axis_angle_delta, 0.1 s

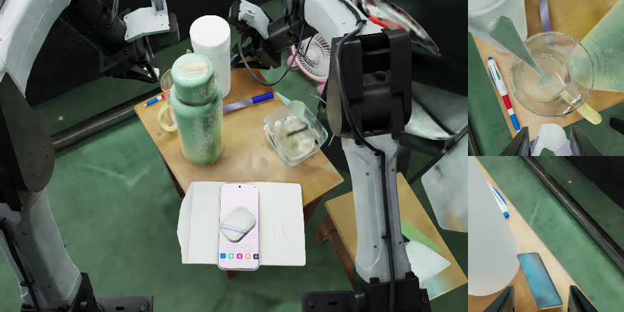R 512 -32 41, 3 79 -61, 99 -8 -6, 35. L 395 121 159, 0 -43 -90, -98 -16 8, 27. Camera -24 -24 718, 41 1 -91, -2 -100 -2

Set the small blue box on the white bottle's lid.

right position: 0.1 0.7 -1.9; rotation: -0.49 0.14 0.86 0.2; gripper: 3.5
left position: 0.0 0.0 0.0; rotation: -0.18 -0.22 0.96 0.1; gripper: 2.4
